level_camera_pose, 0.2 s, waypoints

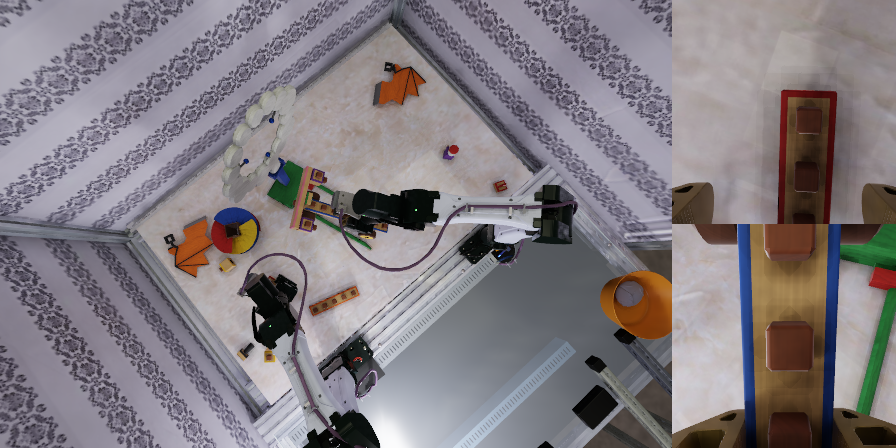R 20 812 112, -62 78 3, 19 11 98, 31. L -188 878 -107, -29 95 15, 54 3 84, 65. Camera 950, -1 99 11, 100 1 0
R505703278438578503519511598031 L453719223471595515554503584065

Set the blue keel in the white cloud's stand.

R508713280463592510539506592000 L458722223479597515558500581065
